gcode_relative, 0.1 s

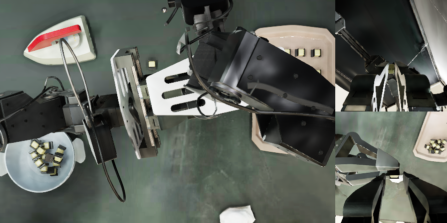R 206 -52 270, 0 0 -100, 21 -98 0, 29. L 210 -45 249, 4 -96 28, 86 17 47, 17. Camera 145 7 861, 7 0 -100, -1 -100 0

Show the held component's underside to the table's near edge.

T1 G91 G1 X0.0 Y0.0 Z0.0 A0.0 B0.0 C0.0 S29.8
T2 G91 G1 X0.0 Y0.0 Z0.0 A0.0 B0.0 C0.0 S1.4
